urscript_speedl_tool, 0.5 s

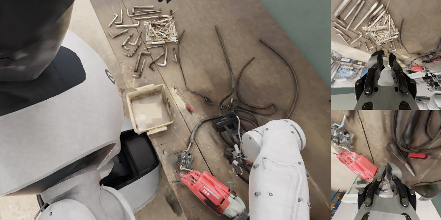R 224 677 78, 0 100 0, 92 0 38, 2. L 5 602 644, -6 98 -18, 90 -3 -43, 12. Camera 775, 0 94 33, 100 0 0

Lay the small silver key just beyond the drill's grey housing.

speedl(in_tool([-0.097, 0.028, 0.011, 0.00, 0.00, 0.05]), a=5) # right
rq_move(255) # right
speedl(in_tool([0.000, 0.000, 0.000, 0.00, 0.00, 0.00]), a=5) # left
rq_move(229) # left
